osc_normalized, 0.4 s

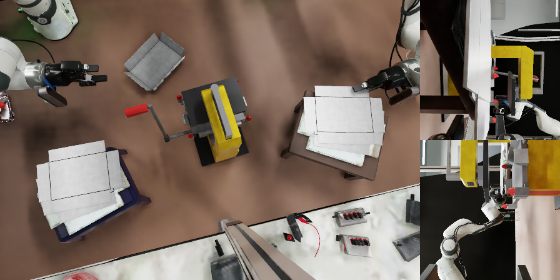R 395 -302 232, 19 98 0, -1 0 -100, 70. L 624 535 164, 10 -99 -1, 0 -1 100, 31. Camera 872 -43 1078, -20 5 -98, 23 97 0

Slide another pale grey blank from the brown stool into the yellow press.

[0.000, 0.000, 0.000, 0.000, 0.000, 0.000, -0.60, 0.000, -0.001, 0.001, 0.000, 0.000, 0.000, 0.29]
